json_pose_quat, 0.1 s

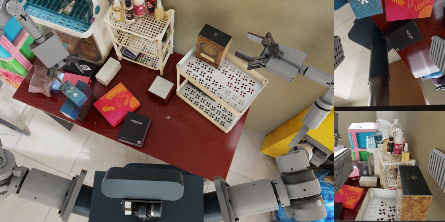R 485 -284 555, 51 85 -13, 86 -51 3, 74. L 427 348 365, -26 -29 -92, 66 -75 5, 80. Camera -40 -48 1334, 33 1 -94, 4 -100 0
{"right": {"position": [0.485, -0.284, 0.555], "rotation": [0.317, -0.650, -0.381, -0.576], "gripper": 0.074}, "left": {"position": [0.427, 0.348, 0.365], "rotation": [0.092, 0.919, 0.340, -0.174], "gripper": 0.080}}

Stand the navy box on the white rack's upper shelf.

{"right": {"position": [0.486, -0.285, 0.551], "rotation": [0.319, -0.651, -0.382, -0.574], "gripper": 0.076}, "left": {"position": [0.433, 0.322, 0.335], "rotation": [0.077, 0.935, 0.307, -0.162], "gripper": 0.081}}
